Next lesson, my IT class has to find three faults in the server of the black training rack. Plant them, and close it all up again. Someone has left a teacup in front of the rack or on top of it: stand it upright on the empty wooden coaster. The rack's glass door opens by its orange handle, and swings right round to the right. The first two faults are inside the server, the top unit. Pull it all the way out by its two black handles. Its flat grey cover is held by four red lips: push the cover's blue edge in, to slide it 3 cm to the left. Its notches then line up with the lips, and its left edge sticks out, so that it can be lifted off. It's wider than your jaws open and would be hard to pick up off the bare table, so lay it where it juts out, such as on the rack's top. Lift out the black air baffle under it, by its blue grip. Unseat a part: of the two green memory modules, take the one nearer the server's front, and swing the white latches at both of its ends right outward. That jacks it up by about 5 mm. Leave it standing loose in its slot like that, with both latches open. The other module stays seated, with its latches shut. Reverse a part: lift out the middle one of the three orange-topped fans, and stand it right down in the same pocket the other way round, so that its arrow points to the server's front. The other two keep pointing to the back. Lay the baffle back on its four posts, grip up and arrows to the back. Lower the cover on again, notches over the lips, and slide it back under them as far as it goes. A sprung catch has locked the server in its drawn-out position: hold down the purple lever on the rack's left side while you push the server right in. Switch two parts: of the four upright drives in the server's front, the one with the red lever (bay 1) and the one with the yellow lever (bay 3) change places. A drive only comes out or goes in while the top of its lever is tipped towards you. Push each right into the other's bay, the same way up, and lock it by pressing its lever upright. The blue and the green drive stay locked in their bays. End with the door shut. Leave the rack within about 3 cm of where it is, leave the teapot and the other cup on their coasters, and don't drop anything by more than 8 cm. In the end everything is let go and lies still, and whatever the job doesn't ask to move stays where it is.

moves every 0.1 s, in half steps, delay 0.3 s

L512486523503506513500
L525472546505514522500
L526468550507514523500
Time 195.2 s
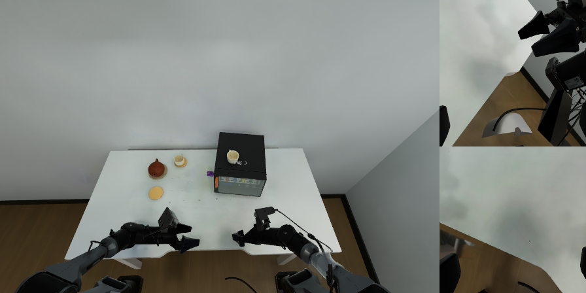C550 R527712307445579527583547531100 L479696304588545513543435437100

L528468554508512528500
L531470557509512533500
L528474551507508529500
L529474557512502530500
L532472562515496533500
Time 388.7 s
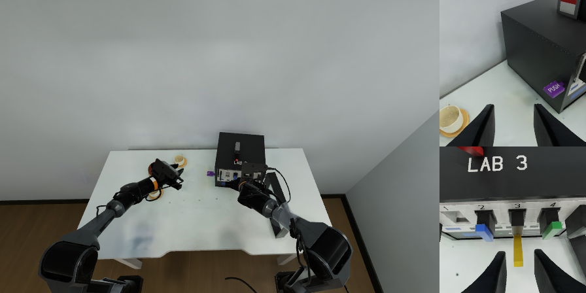C550 R530691357506576565599500490022 L459677369555539574578506438029

R499496502
R499496502
R499496502
R499496502
hold
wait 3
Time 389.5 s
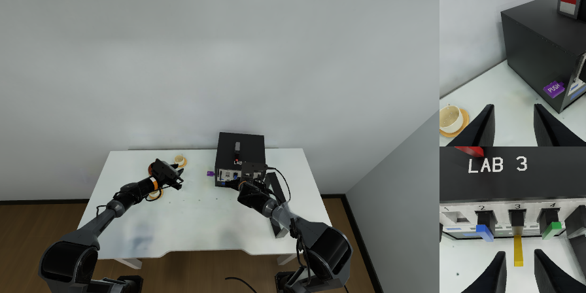C550 R530690357506576565599501489022 L459677369555539574578506438029

R501514514
R503528528
R504540537
R504540539
R502528535
R502522530
R501518527
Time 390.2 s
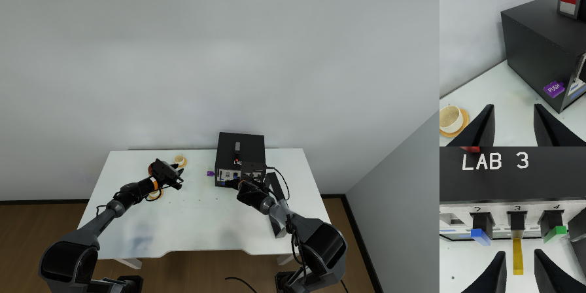C550 R530695360508577563599499490022 L459677369555539574578506438029

R501518524
R501518521
R500516518
R500514518
R502514520
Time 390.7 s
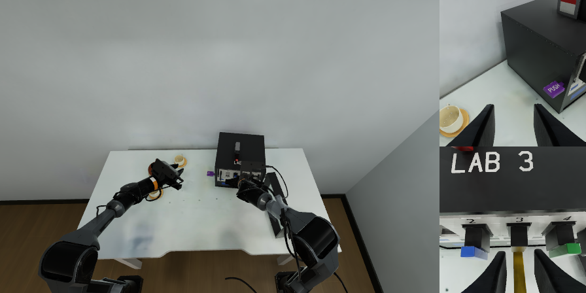C550 R531699364507577564599499490022 L459677369555539574578506438029

R502512517
R501508514
R501504508
R501502508
R501502508
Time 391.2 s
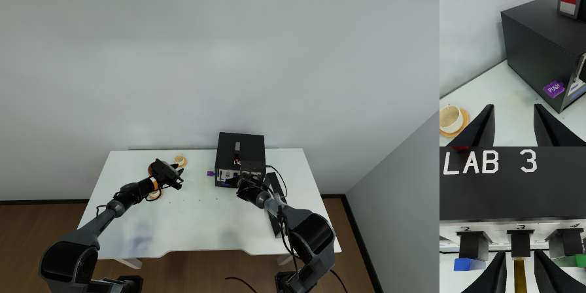C550 R531701366507577564599499490022 L459677369555539574578506438029

R501502508503502503477
R501502508503502503477
R501504506503500503487
R502504507502500501487
R502504507502500501487
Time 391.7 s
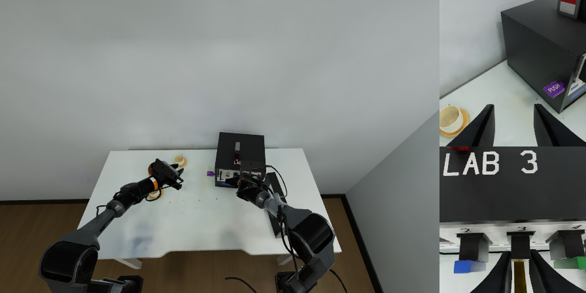C550 R531701366507577564599500489014 L459677369555539574578506438029

R502504507
R502504507
R502504507
R502504507
R502504507
R502502507
R501502506
R501502506
R501502506
R501502506
R501502506
R501502506
R501502506
R501504493
R499504479
R497504453
R497506431
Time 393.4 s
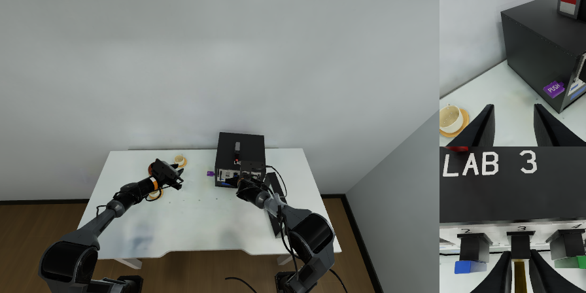C550 R531701366507576564599500489014 L459677369555539574578506438029

R493504414
R495504408
R491504410
R490502414
R464500443
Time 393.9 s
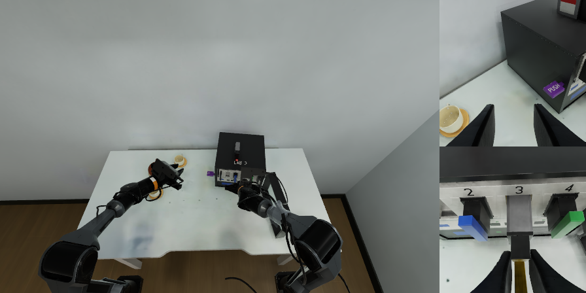C550 R530702355506576565599501489014 L459677369555539574578506438029

R443494469
R443492487
R444494496
R450496498
R454496499497504497490
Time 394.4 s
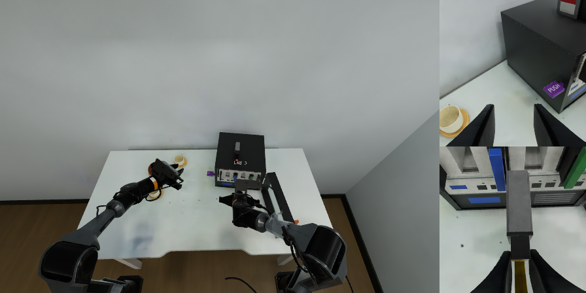C550 R520702345505576565600502491014 L459677369555539574578506438029

R462496500497504497490
R480498496
R493498502
R499498507
R503496513
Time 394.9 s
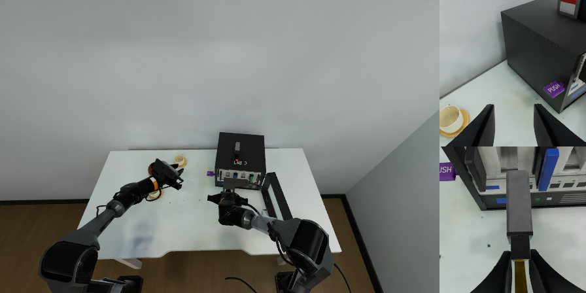C550 R511702347505576565599502489014 L459677369555539574578506438029

R504496514
R506498515
R504498514
R504498511
R502498507
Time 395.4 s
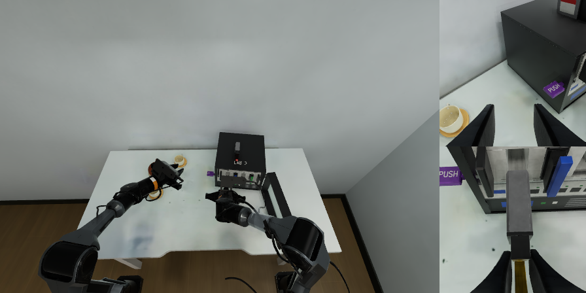C550 R510702350506576565599501490014 L459677369555539574578506438029

hold
hold
hold
hold
hold
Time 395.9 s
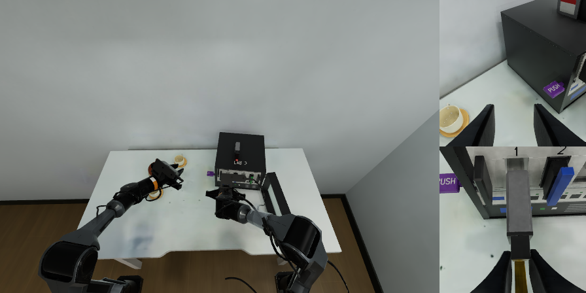C550 R510702351507576565599501489014 L459677369555539574578506438029

hold
hold
hold
R503498500
hold
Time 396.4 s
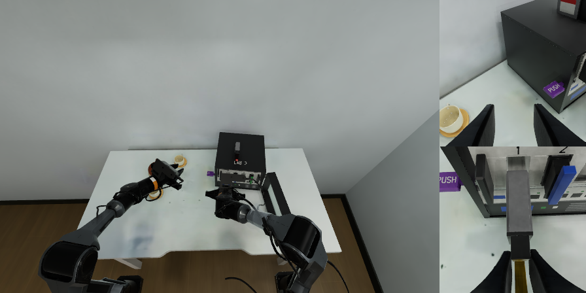C550 R510702351506576564599501490014 L459677369555539574578506438029

hold
hold
hold
hold
R502500510
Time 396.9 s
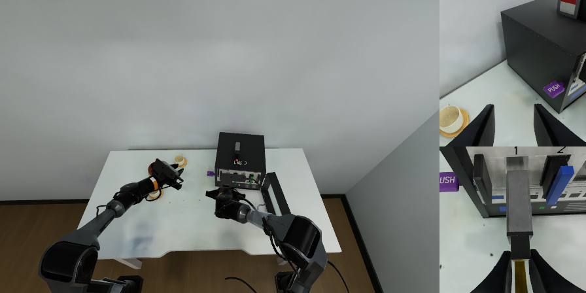C550 R510702351507576564599500489014 L459677369555539574578506438029

R503500518502500501490
R502500517
R499502517
R495504516
R493504518
R494504521
R495502525
R498500524
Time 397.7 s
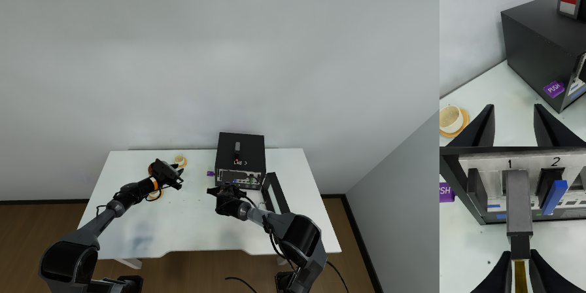C550 R511701354508576564599500488014 L459677369555539574578506438029

R499500523
R501500524
R501500524
R501498524
R501500524
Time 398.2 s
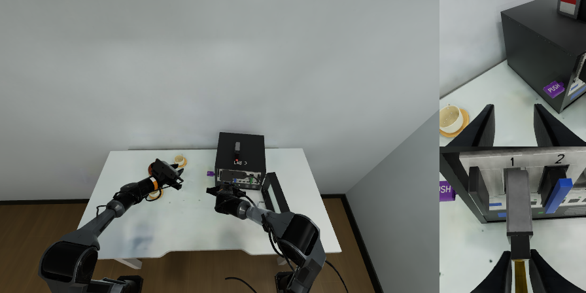C550 R511701354508577563599501487014 L459677369555539574578506438029

R499500523
R501500524
R501500524
R501500524
R501498524
R499498523
R499500523
R501500524
R500500513
R501500506
R499502502
R499502502
R498500496
R498500490
R496502486
R495502481
R494502485
R496500489
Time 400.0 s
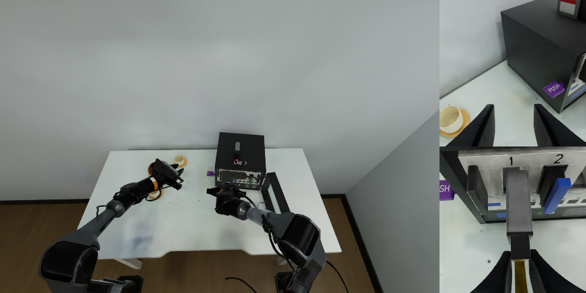C550 R512702354508577564599500488014 L459677369555539574578506438029

R497500495
R497500495
R497500495
R497500495
R497500495
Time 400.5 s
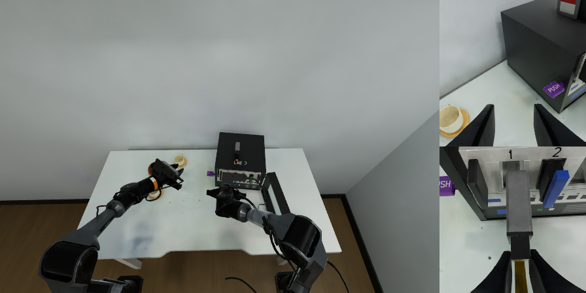C550 R511702352507576564599500488014 L459677369555539574578506438029

R497500497
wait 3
R498500506502500501490
R496500515
R497500513
R498502519
R498502522
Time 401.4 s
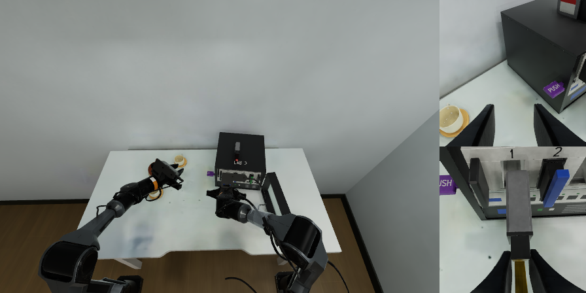C550 R511701352507576565599500489014 L459677369555539574578506438029

R498502524
R498502524
R498502524
R499502523
R500500518
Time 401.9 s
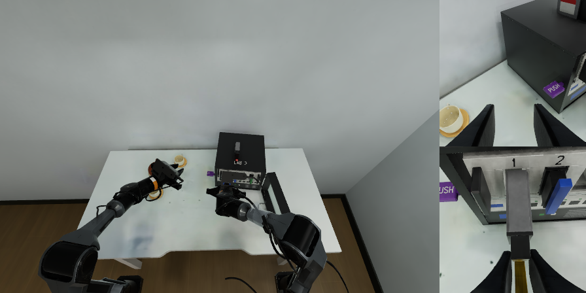C550 R511701354507576565599501488014 L459677369555539574578506438029

R500500513
R500500510
R500500510
R498500509
R498500509
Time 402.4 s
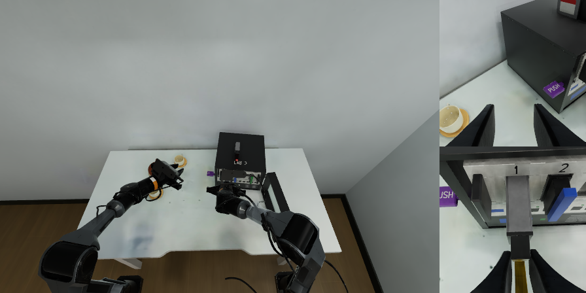C550 R511701356507576565599500489014 L459677369555539574578506438029

R499500507
R498500506
R498500506
R498500506
R498500506
R499500504
R499500504
R499500504
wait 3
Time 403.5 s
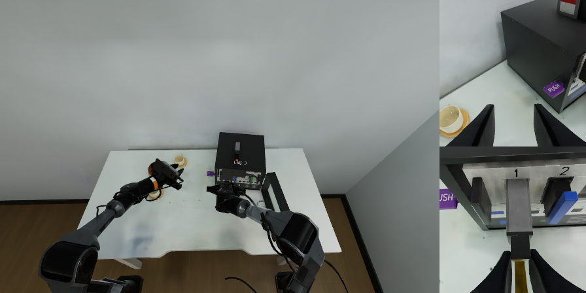C550 R511701357507576565599501489014 L459677369555539574578506438029

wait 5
R500500518
R502500533
R503500534
R503500531
R503500525
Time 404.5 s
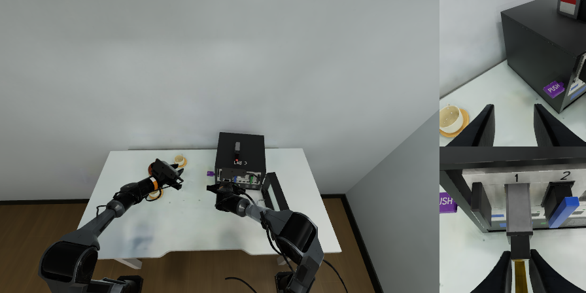C550 R511701360507576565599501488014 L459677369555539574578506438029

R501500524
R501500521
R500500516
R501500514
R501500514
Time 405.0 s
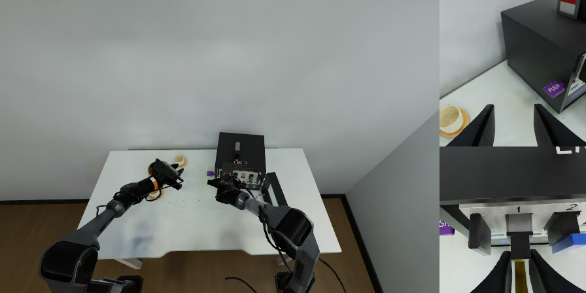C550 R512701366507576565599500488014 L459677369555539574578506438029

R500500516
R501500511
R499500507
R501500506
R501500506
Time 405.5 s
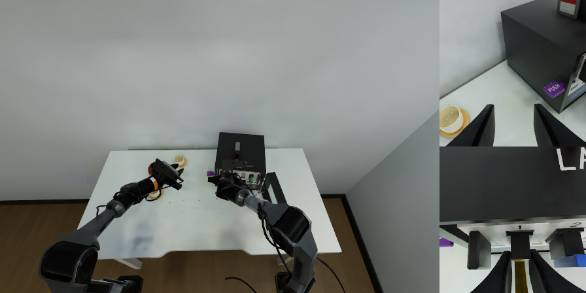C550 R512701368507576564599501488014 L459677369555539574578506438029

R501500506
R501500506
R501500506
R501500506
R501500506
R501500506
R501500506
R501500506
R501500506
R501500506
R501500506500498500514
R501500506500498500509
R501500506500498500506
R500504497
R499506492
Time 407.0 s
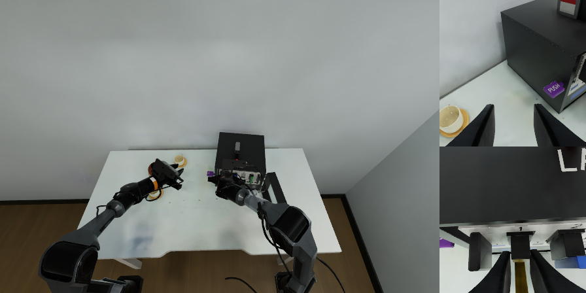C550 R512701369507576565599501488023 L459677369555539574578506438029

R499508492
R497510469
R495512447
R496514429
R492510421
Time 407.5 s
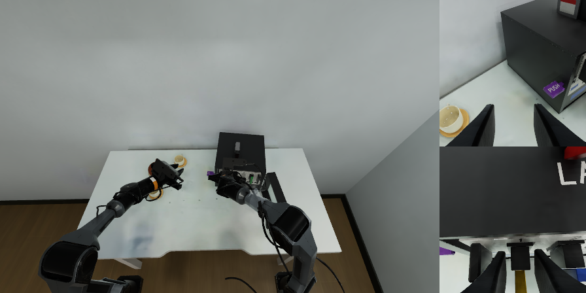C550 R512701370507576565599501489023 L459677369555539574578506438029

R492508421
R495508421
R503506443
R508504462498506496500
R511502478498504496477
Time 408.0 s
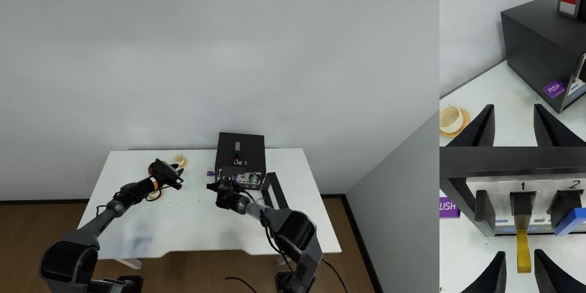C550 R510702358504576565600502491023 L459677369555539574578506438029

R511502483498504496477
R508502484498504499491
R508502484
R508502484
R508502484
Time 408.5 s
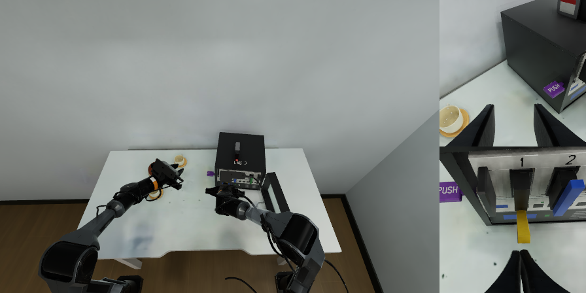C550 R510702355505576565599502490000 L459677369555539574578506438029

R508498499
R510492516
R509488530
R508486540
R508492540497500497500
R508496538
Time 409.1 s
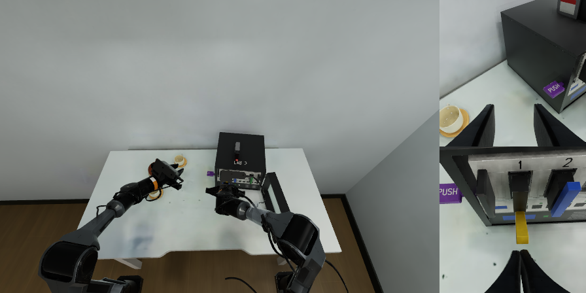C550 R510700356505575565599502489000 L459677369555539574578506438029

R506498531
R506500528
R503504518
R502506510
R503490487
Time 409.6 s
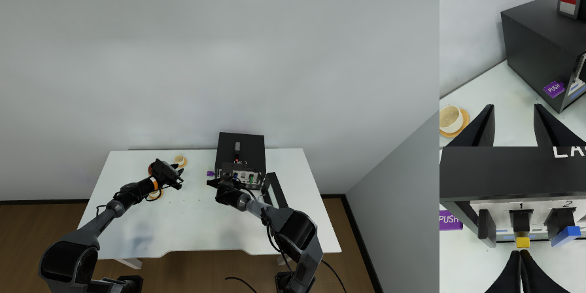C550 R511698363506576565599502489000 L459677369555539574578506438029

R501472467
R508430478498500499514
R512398492498500499507
R523378516498500499505
R530368532
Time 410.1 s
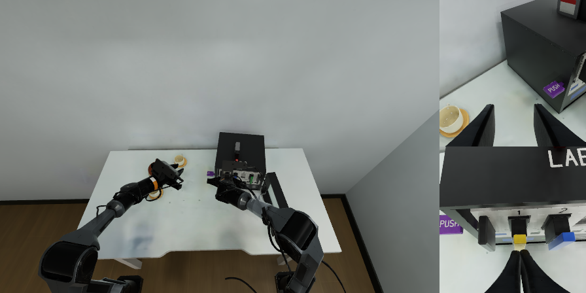C550 R511694362507576565599501489003 L459677369555539574578506438029

R539398544498500499509
R543426548497500497508
R534472541497498497512
R522504533497498497508
R514524524
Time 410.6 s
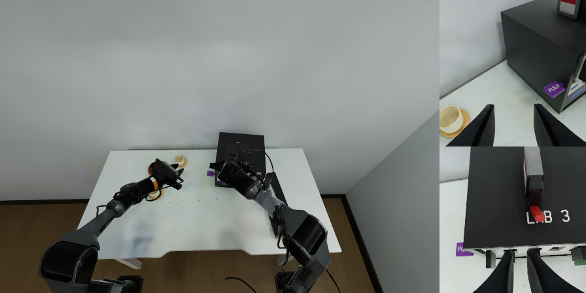C550 R517669369507575566599501488014 L459677369555539574578506438029

R505526522
R502520520
R500520518
R502520517
R502522517
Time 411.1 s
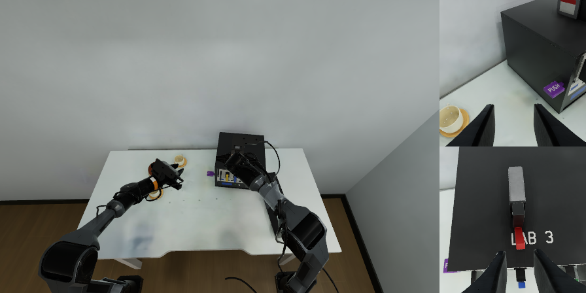C550 R521670374509575565599500487022 L459677369555539574578506438029

R501520514
R498518512
R496514507
R495512503
R495510503
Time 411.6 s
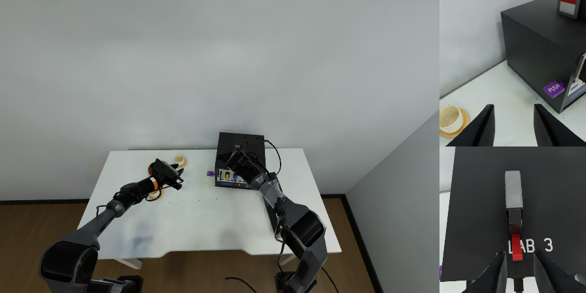C550 R523671376509575565599500487022 L459677369555539574578506438029

R495510503
R495510503
R495510503
R495510503
R495510503
R497508503
R499504502
hold
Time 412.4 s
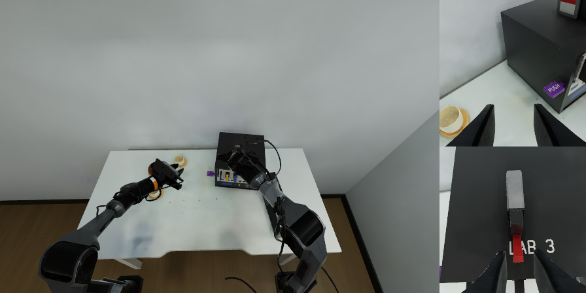C550 R522672377508576565599500488022 L459677369555539574578506438029

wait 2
R502512517
R505520532
R504516529
R501512527
R499510527
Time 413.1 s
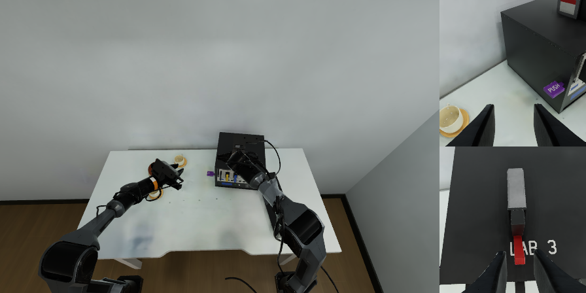C550 R523675378508576564599499488022 L459677369555539574578506438029

R498504522
R499506520
R499506517
R499506517
R499506517
